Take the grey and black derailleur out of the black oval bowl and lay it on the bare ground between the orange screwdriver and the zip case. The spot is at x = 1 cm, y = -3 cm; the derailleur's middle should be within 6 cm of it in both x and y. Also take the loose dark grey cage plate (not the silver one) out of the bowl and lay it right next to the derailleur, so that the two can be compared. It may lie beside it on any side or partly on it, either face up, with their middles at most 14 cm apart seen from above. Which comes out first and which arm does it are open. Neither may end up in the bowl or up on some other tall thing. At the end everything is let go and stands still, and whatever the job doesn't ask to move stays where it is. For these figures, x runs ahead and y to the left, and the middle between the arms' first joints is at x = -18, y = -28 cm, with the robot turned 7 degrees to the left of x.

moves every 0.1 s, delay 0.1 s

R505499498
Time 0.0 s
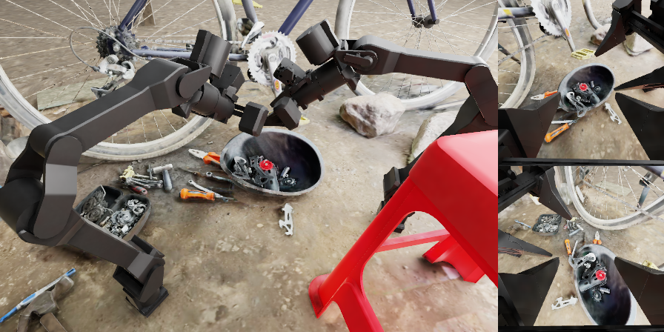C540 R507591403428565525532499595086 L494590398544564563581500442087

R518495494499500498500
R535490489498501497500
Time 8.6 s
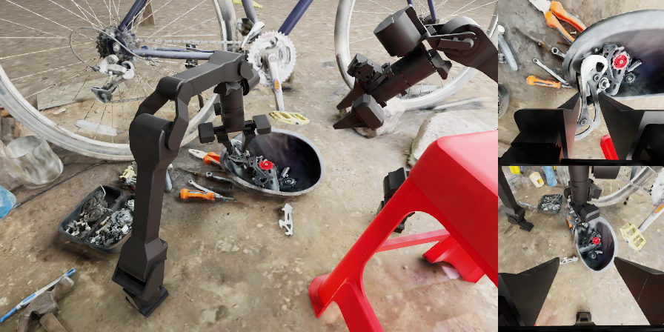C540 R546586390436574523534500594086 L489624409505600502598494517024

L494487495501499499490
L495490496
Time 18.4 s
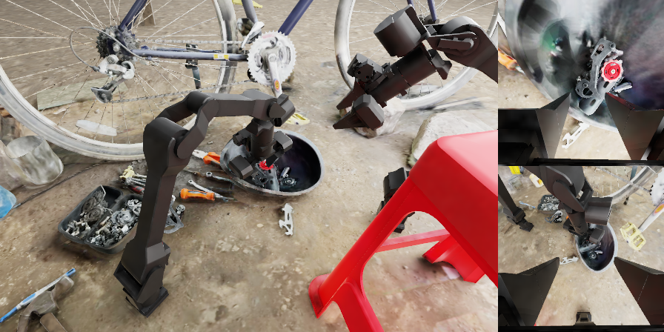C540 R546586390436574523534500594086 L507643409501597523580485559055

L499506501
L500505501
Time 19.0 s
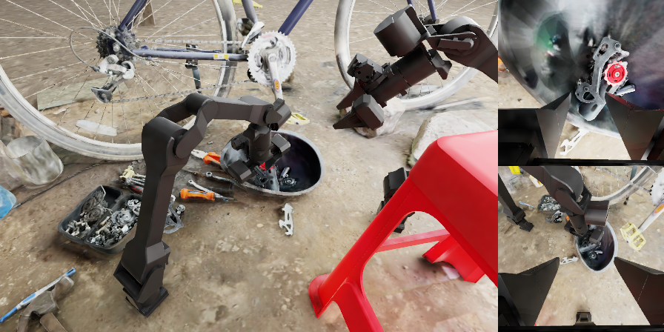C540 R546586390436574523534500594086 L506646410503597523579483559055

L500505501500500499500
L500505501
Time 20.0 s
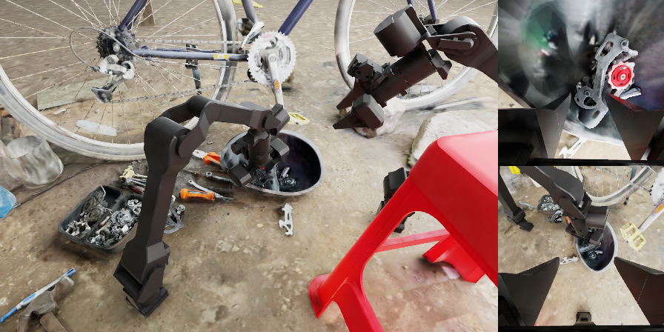C540 R546586390436574523534500594086 L506651411504597523579482559055

L500503501
hold
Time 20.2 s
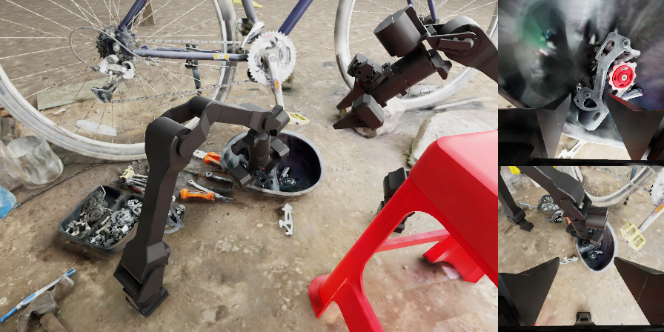C540 R546586390436574523534500594086 L506651411504597523579482559055

hold
hold
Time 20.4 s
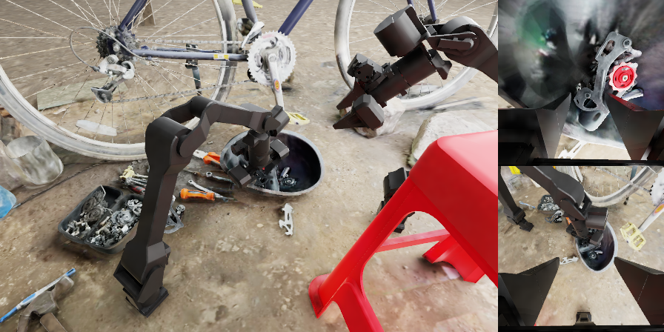C540 R546586390436574523534500594086 L506652411504597523579482559055

hold
L500500500500500500495
L500500500500500500495
L500500500500500500490
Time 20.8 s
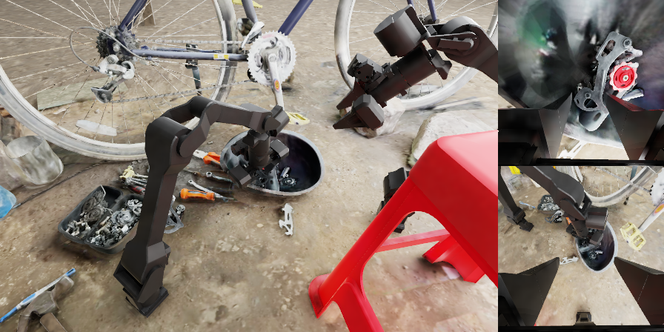C540 R546586390436574523534500594086 L506652411504597523579483559050

L500500500500500500490
L500500500500500500490
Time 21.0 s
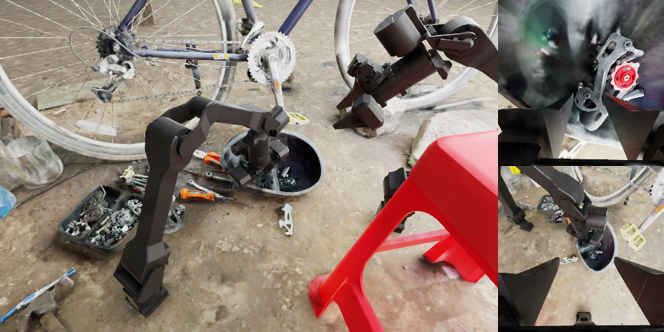C540 R546586390436574523534500594086 L506652411504597523579483559046

L501499500500500499490
L501499500500500499490
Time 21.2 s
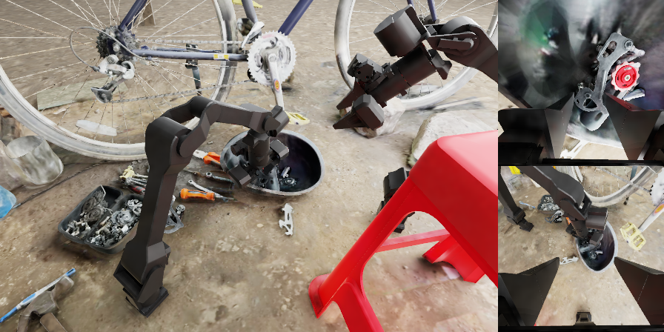C540 R546586390436574523534500594086 L506652411504597523579483559044

L501500500500500500495
L500500500500500500495
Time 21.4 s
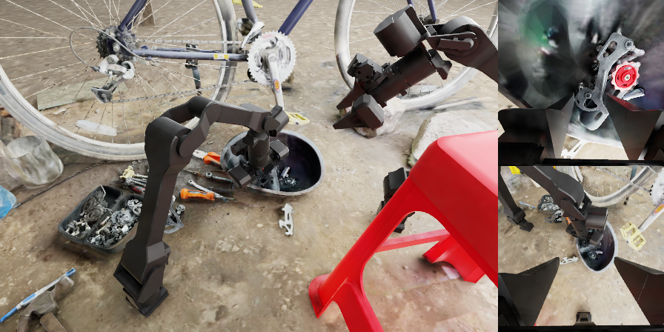C540 R546586390436574523534500594086 L506652411504597523579483559044

L500499500500500500495
L500500500500499500505
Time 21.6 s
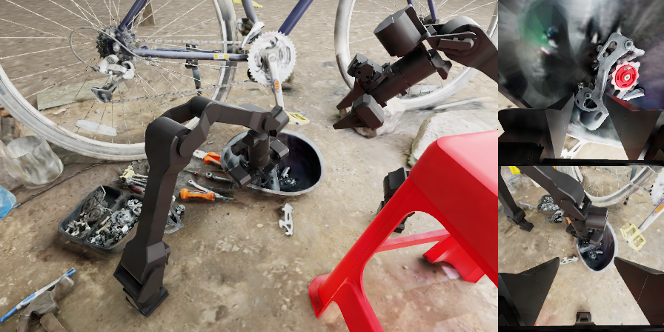C540 R546586390436574523534500594086 L506652411504597523579483559044

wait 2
L500494500
L500488500
L499485500
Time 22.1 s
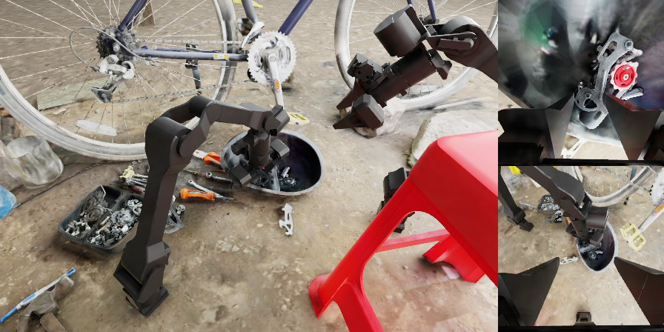C540 R546586390436574523534500594086 L507650411505597523579482559044

L499488500
L499488499
